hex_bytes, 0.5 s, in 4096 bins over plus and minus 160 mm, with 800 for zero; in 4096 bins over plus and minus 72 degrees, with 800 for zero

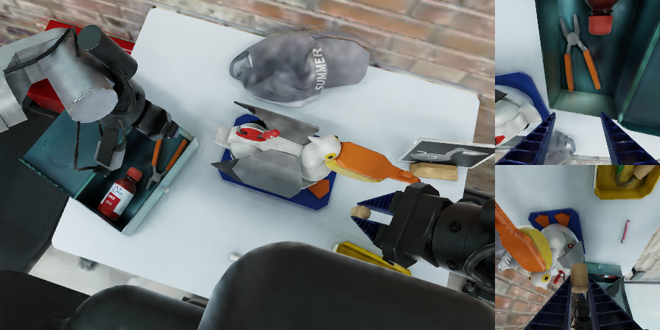R 182 661 97, -43 85 30, -44 9 -89, 22. L -169 776 284, 20 98 4, -85 16 51, 64. Camera 872, 0 97 26, 100 0 0

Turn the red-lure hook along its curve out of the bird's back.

800800800800800800FFF7DD80976A8BB67B98D71A
